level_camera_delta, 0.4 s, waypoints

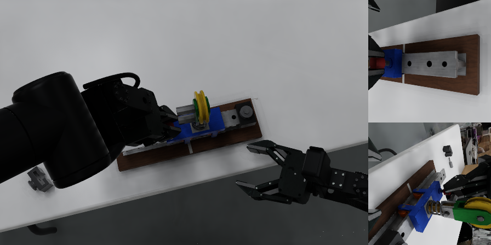R 120 780 138, -86 42 29, 32 0 95, 68. L -26 721 203, 48 87 11, -23 1 97, 18. Camera 825, 0 96 28, 100 0 0

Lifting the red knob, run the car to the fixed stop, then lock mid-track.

R500501500500500500501 L513500503501501498482
